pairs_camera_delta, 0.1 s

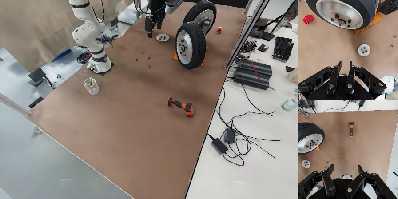R 27 -330 670, -5 53 85, -51 71 -48, 87. L 289 -961 1264, 1 55 83, -76 54 -35, 33. Camera 863, -2 -56 -83

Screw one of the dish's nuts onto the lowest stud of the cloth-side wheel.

R: grip=+1 | L: position x=-30 y=+18 z=+15 rotation rx=-1.4 ry=+1.1 rz=+0.5 grip=+1
